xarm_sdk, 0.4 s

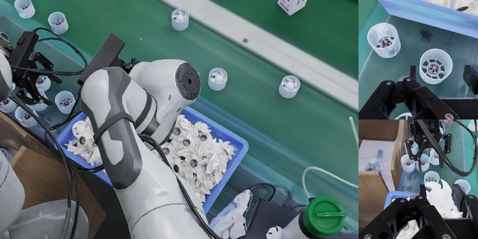R 347 450 265, -13 73 -67, 99 16 -2, 40. L 334 615 75, 22 -61 -76, -94 -34 0, 66. Camera 61 -18 1220, 33 24 -91, 59 -81 0
right.set_servo_cartesian([347.4, 449.7, 265.3, -178.3, -47.6, 97.7])
right.set_gripper_position(384)
left.set_servo_cartesian([333.8, 615.3, 74.9, -180.0, -40.2, -70.0])
left.set_gripper_position(643)

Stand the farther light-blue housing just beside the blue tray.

right.set_servo_cartesian([347.5, 449.7, 265.3, -178.4, -47.6, 97.8])
right.set_gripper_position(5)
left.set_servo_cartesian([337.4, 607.0, 46.5, -179.9, -40.1, -70.0])
left.set_gripper_position(636)
